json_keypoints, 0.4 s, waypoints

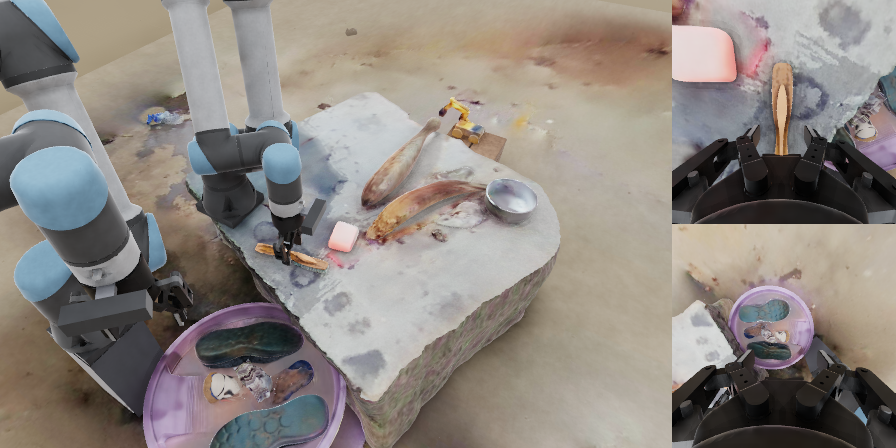R 322 -234 312, -2 0 -100, -68 -74 1, 85. L 271 160 44, 0 0 -100, 23 -97 0, 61. Camera 727 -357 876, -36 57 -73, 85 53 0
{"right": {"points": [324.4, -233.9, 431.5, 357.5, -195.5, 310.8, 286.4, -272.6, 312.3]}, "left": {"points": [271.3, 160.7, 164.3, 280.3, 120.8, 44.5, 262.1, 199.5, 44.1]}}

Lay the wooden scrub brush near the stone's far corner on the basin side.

{"left": {"points": [270.5, 160.3, 147.1, 275.8, 136.6, 27.1, 264.8, 183.7, 27.1]}}
